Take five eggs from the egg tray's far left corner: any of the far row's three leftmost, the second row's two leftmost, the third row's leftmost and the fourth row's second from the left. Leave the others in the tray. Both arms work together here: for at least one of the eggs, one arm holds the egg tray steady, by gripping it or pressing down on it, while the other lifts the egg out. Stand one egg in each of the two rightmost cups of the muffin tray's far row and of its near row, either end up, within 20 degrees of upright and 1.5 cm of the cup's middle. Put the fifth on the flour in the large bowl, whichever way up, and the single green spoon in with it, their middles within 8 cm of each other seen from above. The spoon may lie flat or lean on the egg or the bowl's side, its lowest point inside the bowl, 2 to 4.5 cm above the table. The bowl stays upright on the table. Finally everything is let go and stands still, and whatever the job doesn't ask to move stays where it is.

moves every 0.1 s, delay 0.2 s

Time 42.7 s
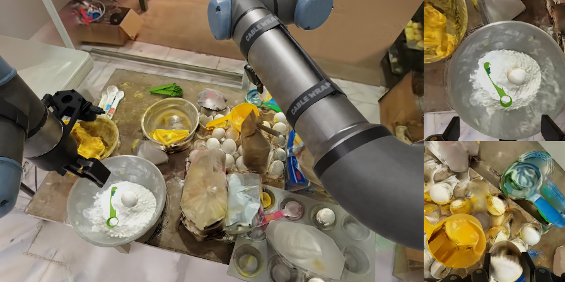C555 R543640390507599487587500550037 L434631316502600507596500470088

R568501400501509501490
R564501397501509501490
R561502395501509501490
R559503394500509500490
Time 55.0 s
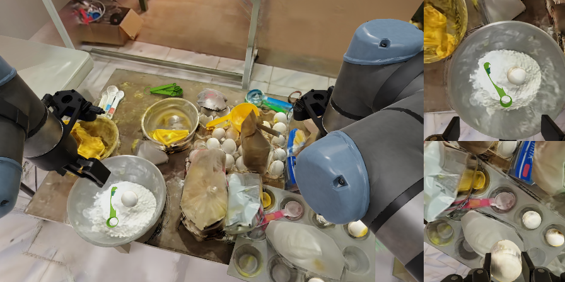C555 R559630305505599486595500532035 L434631316502600507596500470088

R557554403500502501490
R551560414
R545565424
R532569446
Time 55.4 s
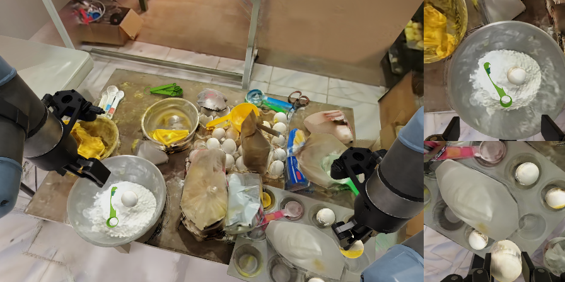C555 R573642281504599486595500530035 L434631316502600507596500470088

R521572464
R512564479
R506555489
R503543494
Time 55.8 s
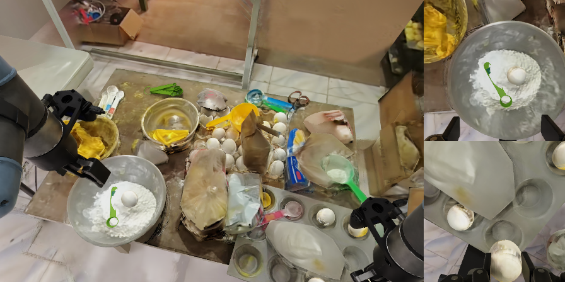C555 R581656270504599486596500530035 L434631316502600507596500470088

R502534497
R501525498
R501520499
R501514500500501500514
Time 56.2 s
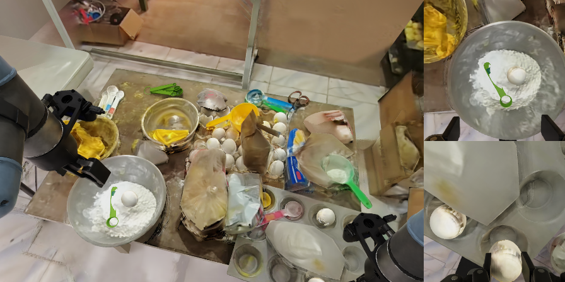C555 R582668268504599486596501530035 L434631316502600507596500470088

R500510500500501500513
R500506500500501500513
R500503500500500500513
R500502500500500500513
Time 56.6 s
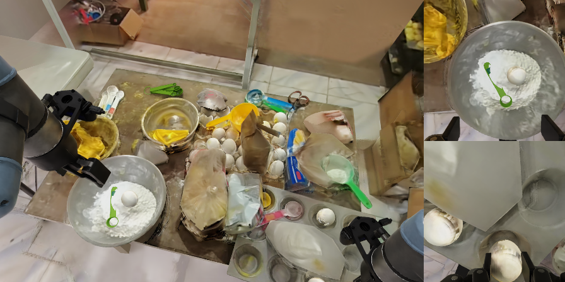C555 R582672267504599486596501529035 L434631316502600507596500470088

hold
hold
hold
hold
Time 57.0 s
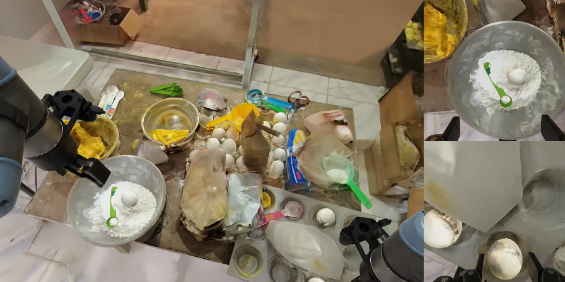C555 R582672267504599486596501529048 L434631316502600507596500470088

R500493500
R500487500
R500468500
R500451501
R500433501501500500539
R500420501501500500539
R500422500501500500539
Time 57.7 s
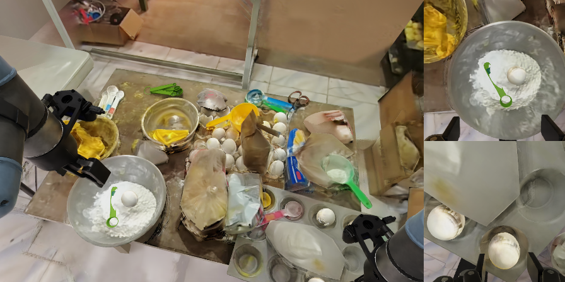C555 R582664267504599486596501529048 L434631316502600507596500470088

R500427500500500500539
R501441499500500500530
R501452499500500500515
R501465499
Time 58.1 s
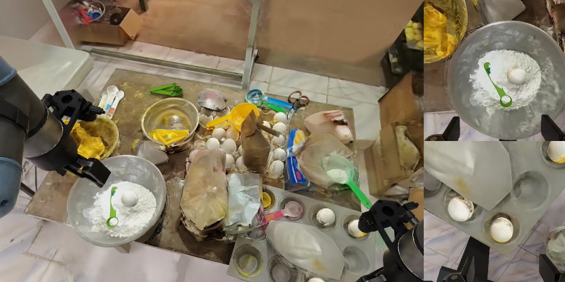C555 R582648268504599486596500529079 L434631316502600507596500470088

R501475500
R500484500
R500490500
R500494500
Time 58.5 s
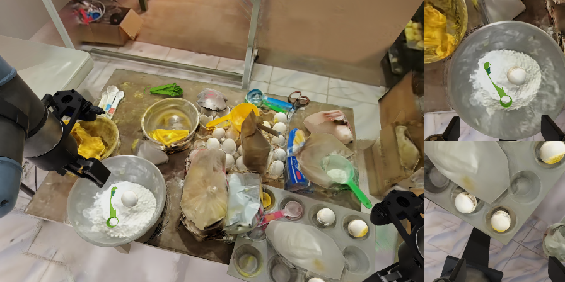C555 R582639267504599486596501529087 L434631316502600507596500470088

R500496500
R500497500
hold
hold
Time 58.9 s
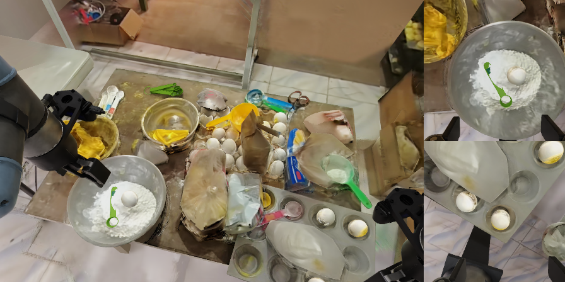C555 R582637267504599486596501529087 L434631316502600507596500470088

hold
hold
hold
hold
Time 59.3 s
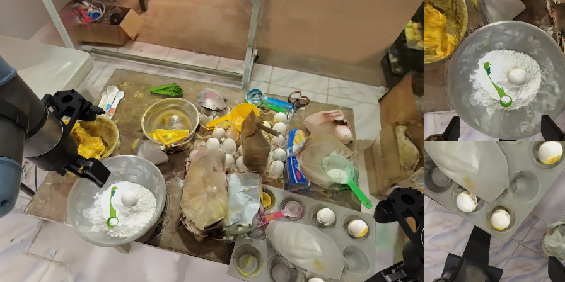C555 R582637267504599486596501529087 L434631316502600507596500470088

hold
hold
hold
hold
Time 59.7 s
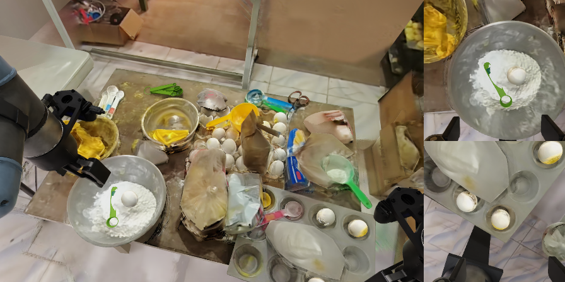C555 R582637267504599486596501529087 L434631316502600507596500470088

hold
hold
hold
hold
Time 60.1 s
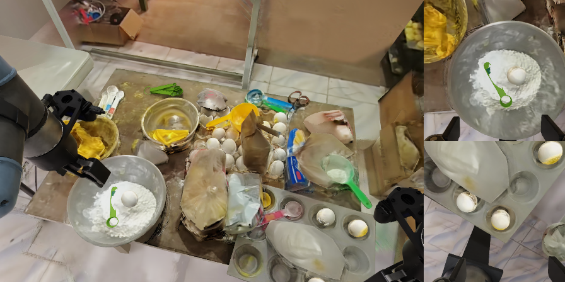C555 R582637267504599486596501529087 L434631316502600507596500470088

hold
hold
hold
hold
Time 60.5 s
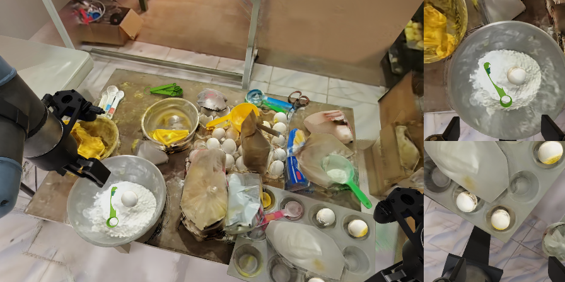C555 R582637267504599486596501529087 L434631316502600507596500470088

done
